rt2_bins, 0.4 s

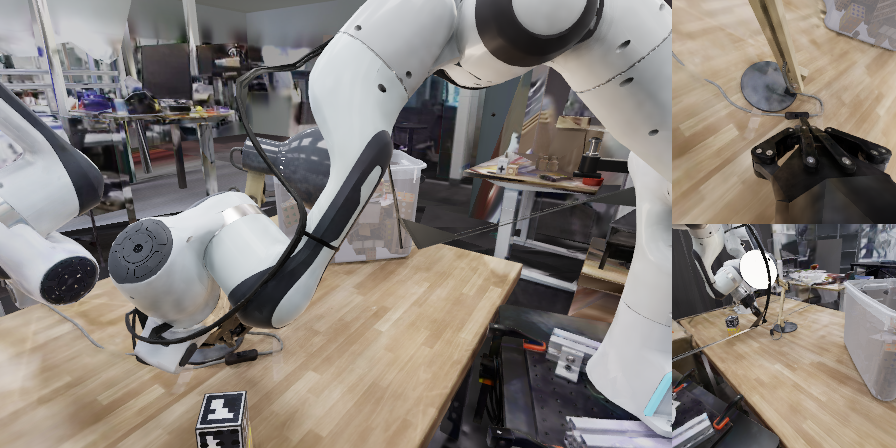R 649 138 78, 19 -58 -79, -79 -57 22, 0. Camera 283 589 505, 32 -88 -35, -94 -35 1

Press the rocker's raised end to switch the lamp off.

0 133 118 118 128 128 128 254
